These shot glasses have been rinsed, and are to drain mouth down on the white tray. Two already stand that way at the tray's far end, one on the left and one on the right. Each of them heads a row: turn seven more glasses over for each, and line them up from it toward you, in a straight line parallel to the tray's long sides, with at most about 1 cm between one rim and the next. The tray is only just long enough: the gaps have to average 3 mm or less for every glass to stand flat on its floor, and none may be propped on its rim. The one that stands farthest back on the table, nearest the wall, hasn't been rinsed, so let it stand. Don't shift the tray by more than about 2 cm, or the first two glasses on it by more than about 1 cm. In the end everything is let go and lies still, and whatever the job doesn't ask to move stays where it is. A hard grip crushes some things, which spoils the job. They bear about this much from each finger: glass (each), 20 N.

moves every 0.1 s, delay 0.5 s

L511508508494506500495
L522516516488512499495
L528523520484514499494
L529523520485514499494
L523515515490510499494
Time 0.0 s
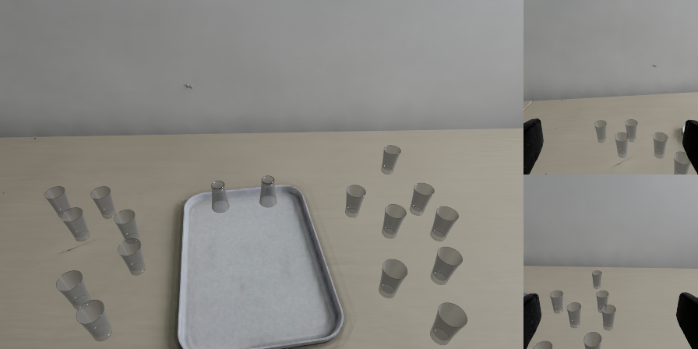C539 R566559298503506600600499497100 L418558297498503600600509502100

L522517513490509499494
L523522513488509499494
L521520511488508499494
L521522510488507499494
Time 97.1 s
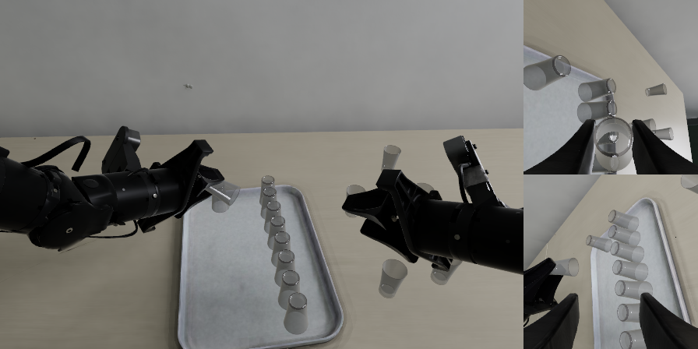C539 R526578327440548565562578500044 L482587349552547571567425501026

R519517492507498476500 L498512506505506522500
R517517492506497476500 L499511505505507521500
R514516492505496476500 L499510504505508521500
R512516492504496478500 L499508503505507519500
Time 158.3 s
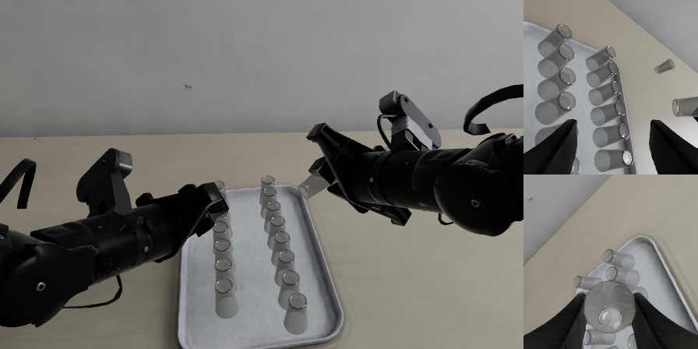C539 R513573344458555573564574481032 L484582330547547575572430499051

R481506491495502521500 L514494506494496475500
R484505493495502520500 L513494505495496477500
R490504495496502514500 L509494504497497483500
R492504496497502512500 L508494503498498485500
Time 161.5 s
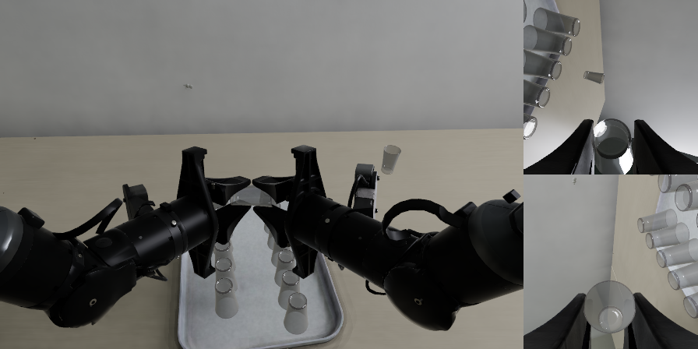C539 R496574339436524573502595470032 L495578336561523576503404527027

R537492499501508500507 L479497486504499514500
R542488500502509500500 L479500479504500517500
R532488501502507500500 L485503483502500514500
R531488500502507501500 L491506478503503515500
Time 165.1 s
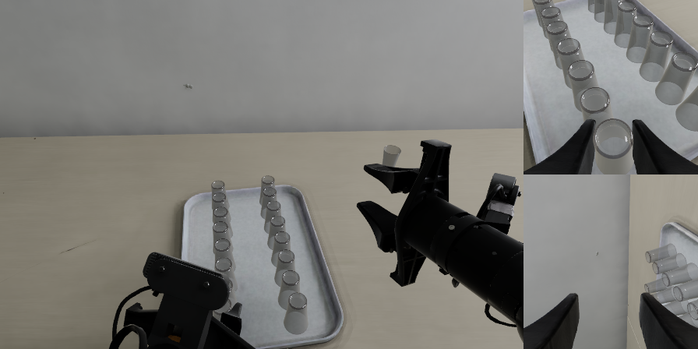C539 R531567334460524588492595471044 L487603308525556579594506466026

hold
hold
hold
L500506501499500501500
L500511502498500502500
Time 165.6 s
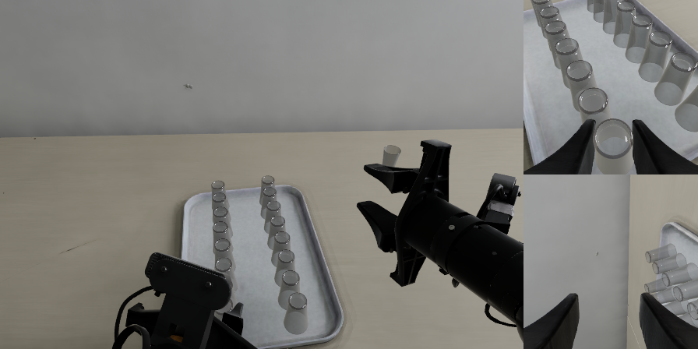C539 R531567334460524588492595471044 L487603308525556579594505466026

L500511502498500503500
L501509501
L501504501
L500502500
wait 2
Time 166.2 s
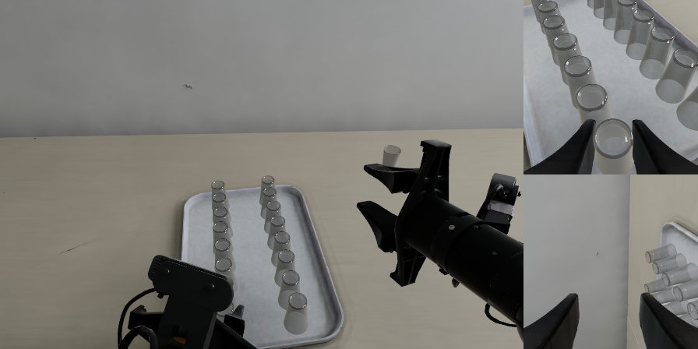C539 R531567334460524588492595471044 L487606308524557579594506467026

hold
hold
hold
hold
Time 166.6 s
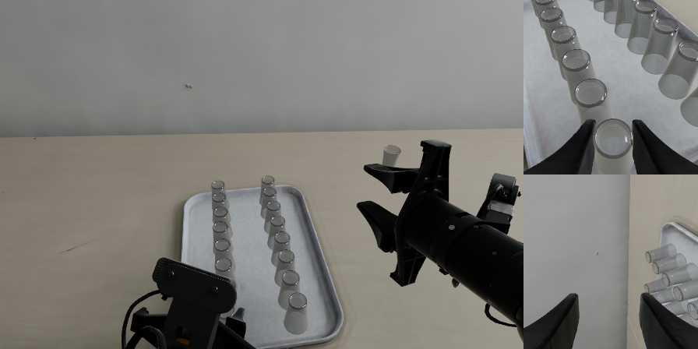C539 R531567334460524588492595471044 L487607308523558578594507467026

L500500500500500500516
L500500500500500500516
L496480493499507496509
L493460485497513491500
L480450487498514488500
L470450492499512488500
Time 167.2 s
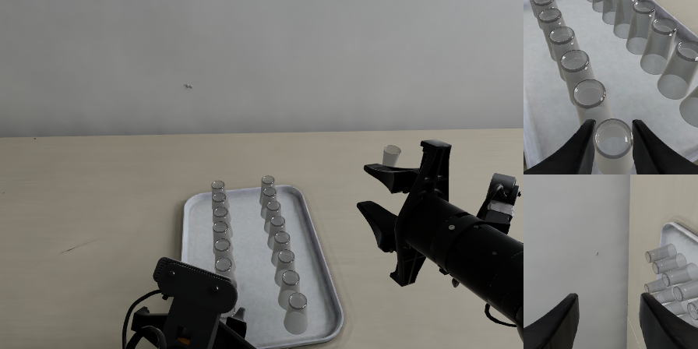C539 R531567334460524588492595471044 L488607308524558578594507467032

L462464499500506492505
L461476502500503495505
L460483504500500497500
L473489502
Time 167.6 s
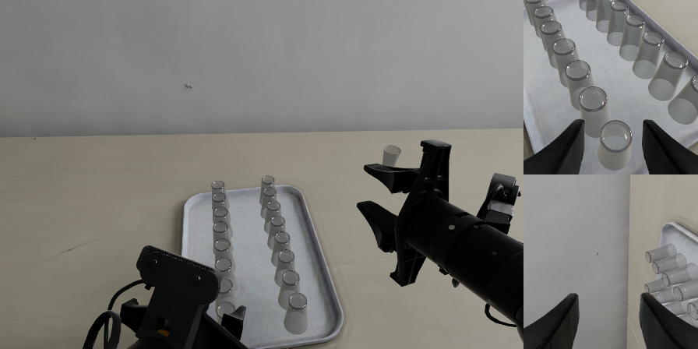C539 R531567334460524588492595471044 L485597306536557574590498457041

L473491502501499500500
L468490503501498500500
L463489505502497500500
L462491505501495502500
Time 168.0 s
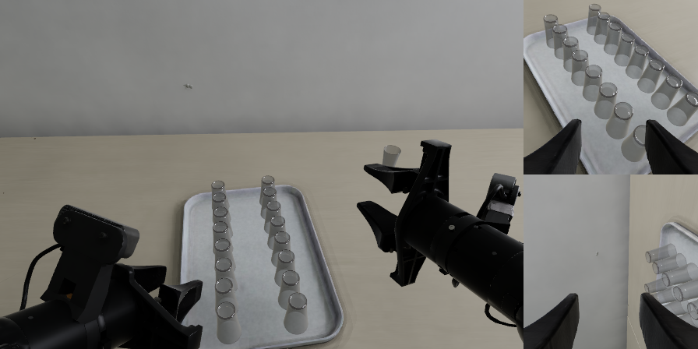C539 R531567334460524588492595471044 L472586307543554572588491454045

L463494505501494504500
L466495505500494505500
L474497503500495503500
L480497502500496503500
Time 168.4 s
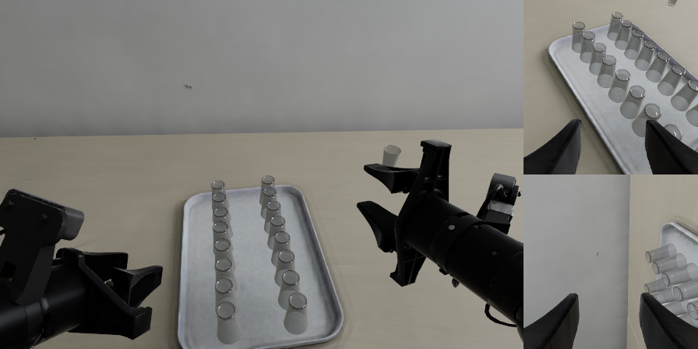C539 R531567334460524588492595471044 L461583309541553574590491456045

L483497503500497503500
L485497503499497503500
L488496503500497502500
L490494504
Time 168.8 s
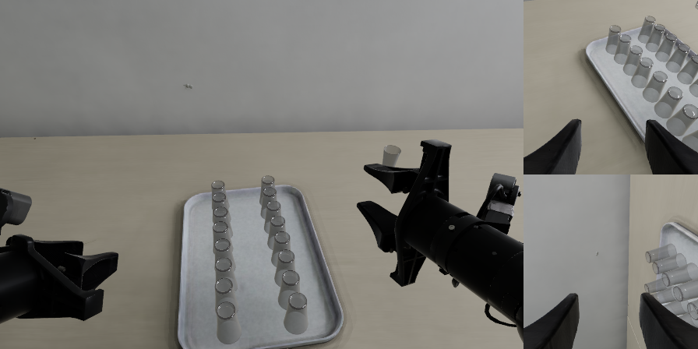C539 R531567334460524588492595471044 L450582311533555577593496463045

L491494504501498501500
L492493504
L492493504501498501500
L493493504
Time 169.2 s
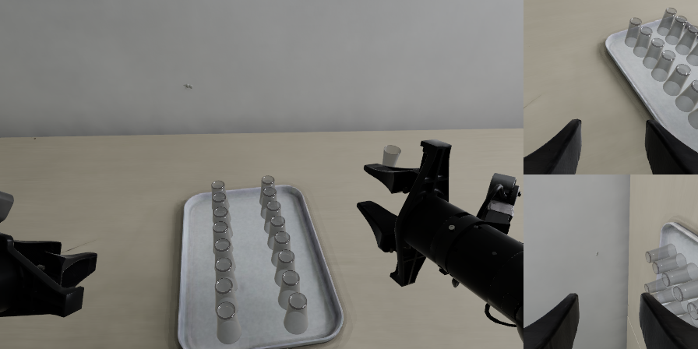C539 R531567334460524588492595471044 L444582312528558577594500466045

L496494503
L499494503
L500494503
L501494502
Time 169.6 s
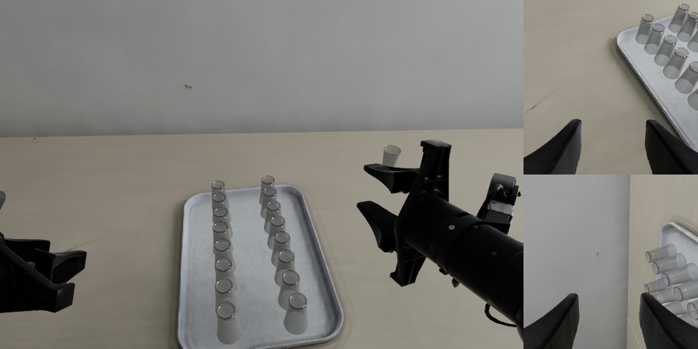C539 R531567334460524588492595471044 L441582312525559577595502468045

L501493502
L501493503
L501495502
L500497501
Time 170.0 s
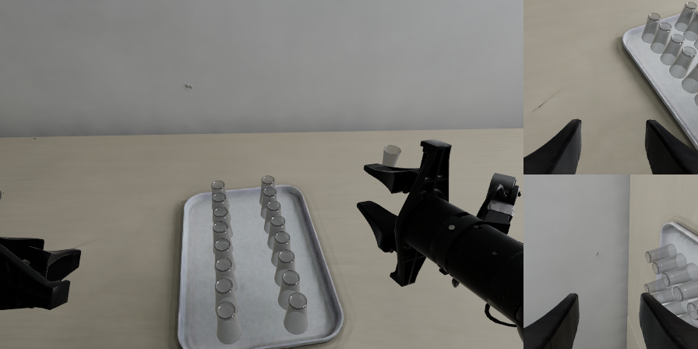C539 R531567334460524588492595471044 L440582313523559577595503469045

L500498501
hold
hold
hold
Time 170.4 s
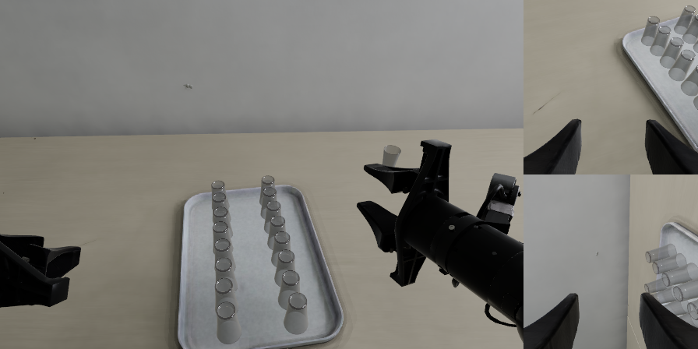C539 R531567334460524588492595471044 L440581313524558578595502469045

hold
hold
hold
hold
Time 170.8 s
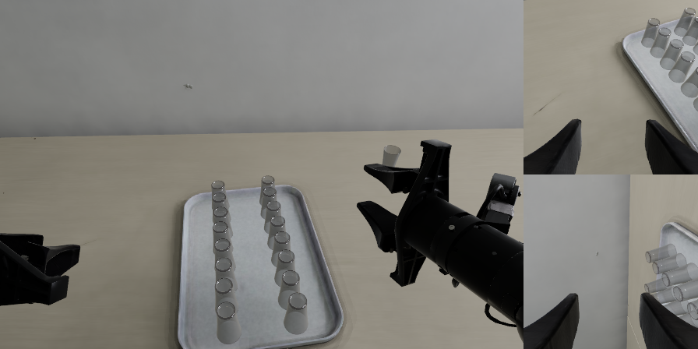C539 R531567334460524588492595471044 L440581313524558578595502469045

hold
hold
hold
hold
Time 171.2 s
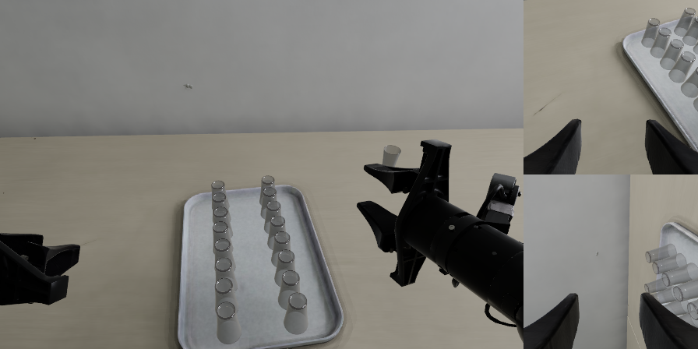C539 R531567334460524588492595471044 L440581313524558578595502469045

hold
hold
hold
hold
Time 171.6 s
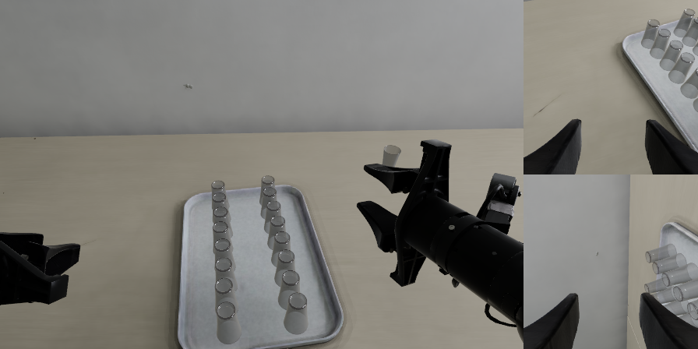C539 R531567334460524588492595471044 L440581313524558578595502469045

hold
hold
hold
hold
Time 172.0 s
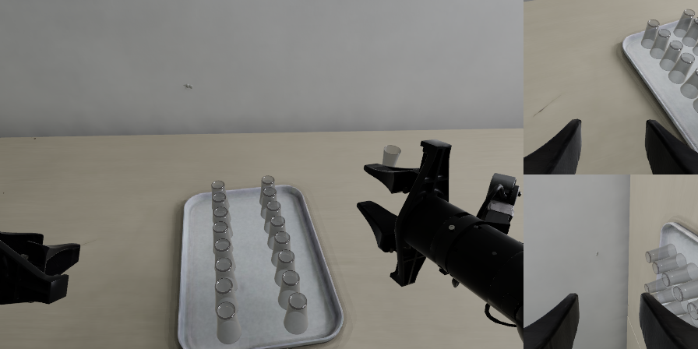C539 R531567334460524588492595471044 L440581313524558578595502469045

done
